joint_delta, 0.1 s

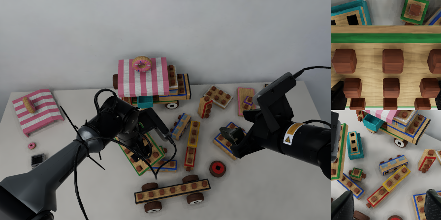R joints 26 61 -71 5 57 -9, 264 -148 341, 62 39 -68, 55 -84 2, 61. L joints -33 103 -83 3 65 22, 325 92 136, 14 -3 -99, -83 -54 -11, 77. Camera 14 15 800, 54 -3 -84, -5 -100 0

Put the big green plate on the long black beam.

R500500500500500500501 L480492499520506542459
